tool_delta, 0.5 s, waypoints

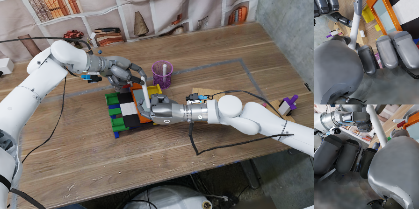R -35 702 495, -53 14 84, 85 13 51, 32, tips -35 -148 228, -31 -186 228, -10 -145 131, 11 -149 125, 27 -153 115. L -46 659 534, 78 46 -42, 6 61 79, 13, tips -24 153 231, -25 175 231, -4 146 139, 19 148 135, 33 153 123. Camera 875, 0 83 55, 100 0 0

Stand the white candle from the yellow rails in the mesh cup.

R501502471500500500504l500500500 L500500500500501501487r500500500
